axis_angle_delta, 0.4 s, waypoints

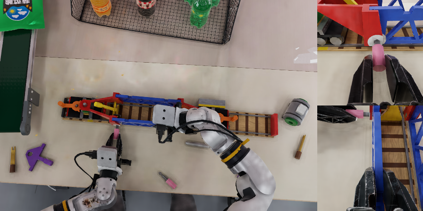R 298 -16 60, 4 69 -72, 100 -6 0, 8. L 261 101 31, 95 -5 -31, -5 -100 0, 14. Camera 139 -29 850, 26 1 -97, 3 -100 0

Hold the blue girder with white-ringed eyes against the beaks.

right position: 0.0 0.0 0.0; rotation: 0.57 0.40 0.72 0.1; gripper: 0.0
left position: 0.6 -0.1 0.0; rotation: 0.42 -0.79 -0.45 1.2; gripper: 0.0
